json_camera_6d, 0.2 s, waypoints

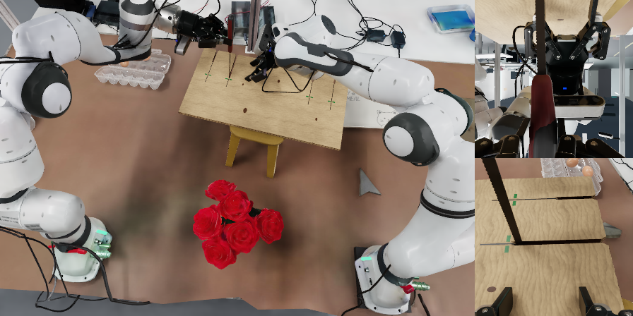R 48 -324 1206, -63 18 76, 27 -86 43, 71. L -26 -390 1049, 95 30 5, 25 -86 44, 30. Camera 1196, 2 -44 -90
{"right": {"position": [0.048, -0.324, 1.206], "rotation": [-0.732, -0.471, -0.493, 0.265, -0.863, 0.430], "gripper": 0.071}, "left": {"position": [-0.026, -0.390, 1.049], "rotation": [-0.175, 0.405, 0.897, 0.249, -0.864, 0.438], "gripper": 0.030}}

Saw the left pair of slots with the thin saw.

{"right": {"position": [0.046, -0.320, 1.220], "rotation": [-0.727, -0.469, -0.501, 0.257, -0.863, 0.434], "gripper": 0.070}, "left": {"position": [-0.030, -0.378, 1.087], "rotation": [-0.190, 0.449, 0.873, 0.249, -0.838, 0.485], "gripper": 0.000}}
